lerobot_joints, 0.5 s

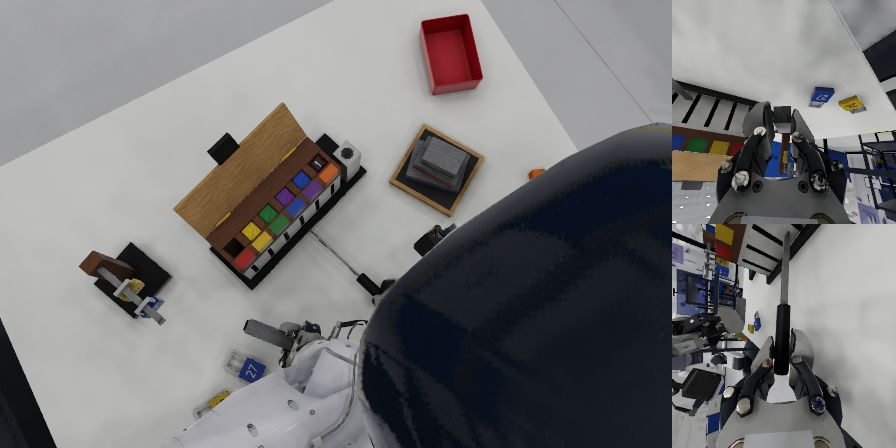R joints -47 -48 0 -90 9 -9 -26, 279 -26 50, 59 72 -37, 11 -52 -84, 18. L joints 0 -59 27 -111 70 -42 -71, 296 127 80, 34 14 -93, -58 81 -9, 22. Camera 260 71 1023, 16 -10 -98, -54 -84 0
{"right_j1.pos": -46.7, "right_j2.pos": -48.4, "right_j3.pos": -0.1, "right_j4.pos": -89.8, "right_j5.pos": 8.7, "right_j6.pos": -9.3, "right_j7.pos": -25.9, "right_grip.pos": 17, "left_j1.pos": 0.2, "left_j2.pos": -59.1, "left_j3.pos": 27.1, "left_j4.pos": -110.8, "left_j5.pos": 70.5, "left_j6.pos": -41.8, "left_j7.pos": -71.5, "left_grip.pos": 21}

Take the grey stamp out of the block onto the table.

{"right_j1.pos": -46.7, "right_j2.pos": -48.4, "right_j3.pos": -0.1, "right_j4.pos": -89.8, "right_j5.pos": 8.7, "right_j6.pos": -9.3, "right_j7.pos": -25.9, "right_grip.pos": 0, "left_j1.pos": 4.0, "left_j2.pos": -71.1, "left_j3.pos": 36.7, "left_j4.pos": -97.4, "left_j5.pos": 74.1, "left_j6.pos": -39.5, "left_j7.pos": -72.1, "left_grip.pos": 0}
